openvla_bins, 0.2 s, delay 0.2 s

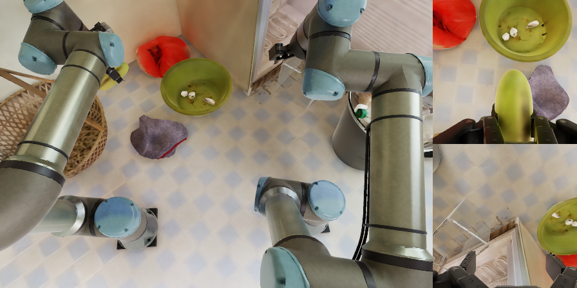R 218 -249 760, -1 -2 100, -100 8 -1, 87. L -342 -230 883, 21 34 92, 68 63 -38, 36. Camera 991, -2 -46 -89

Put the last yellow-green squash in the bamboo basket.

128 128 128 128 128 128 255 99 186 106 132 104 66 0
